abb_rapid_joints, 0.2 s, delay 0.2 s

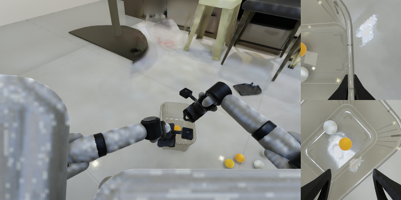R joints -12 33 -28 -112 10 73 -23, 510 -133 171, 28 23 -93, 65 -76 1, 59. L joints -20 30 -64 -107 -27 43 -49, 391 -38 118, 4 -35 -94, -98 15 -10, 7. Torso joints 18. Base. Camera 63 58 744, 69 0 -72, 0 -100 0
T_ROB_R: MoveAbsJ [-12.2,32.9,-27.7,-112.1,10.0,73.0,-23.1], vmax, fine, tool0;
T_ROB_R: g_MoveTo 59.0;
T_ROB_L: MoveAbsJ [-20.4,30.1,-64.1,-107.4,-26.9,43.4,-49.4], vmax, fine, tool0;
T_ROB_L: g_MoveTo 7.4;
Set_torso [17.6];
Set_base [0.0,0.0,0.0];

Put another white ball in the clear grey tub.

T_ROB_R: MoveAbsJ [-4.3,39.3,-17.8,-119.2,18.1,73.6,-17.1], vmax, fine, tool0;
T_ROB_R: g_MoveTo 60.4;
T_ROB_L: g_MoveTo 2.4;
